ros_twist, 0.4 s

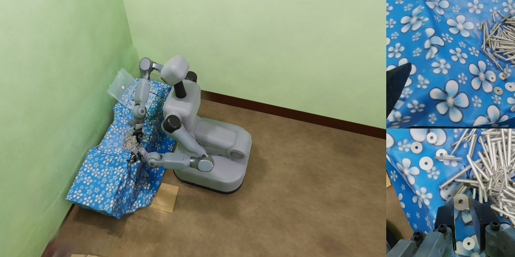R 320 173 46, 2 34 -94, 90 -41 -12, 17. L 303 335 119, 79 -21 -57, -28 -96 -3, 101. Camera -427 1140 1839, 17 -56 -81, -96 -29 0

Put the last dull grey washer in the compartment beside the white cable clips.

right_twist: {linear: {x: 0.014, y: -0.111, z: 0.038}, angular: {x: -0.01, y: -0.03, z: -0.25}}
right_gripper: {position: 0.013}
left_twist: {linear: {x: 0.000, y: 0.000, z: 0.000}, angular: {x: 0.00, y: 0.00, z: 0.00}}
left_gripper: {position: 0.101}
